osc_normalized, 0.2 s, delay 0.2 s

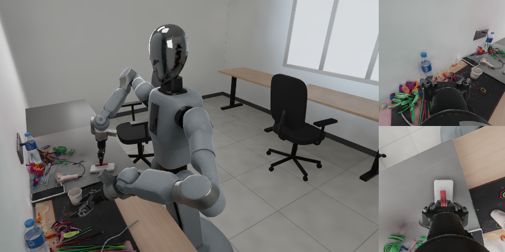R 257 -460 44, 13 -6 -99, 41 91 0, 21. L 495 25 175, 67 -52 -53, -62 -79 0, 90. Camera 549 940 927, -52 -74 -42, -82 57 0

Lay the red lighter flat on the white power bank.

[0.006, -0.005, 0.002, -0.010, -0.005, -0.005, 0.34, 0.000, 0.000, 0.000, 0.000, 0.000, 0.000, -0.77]
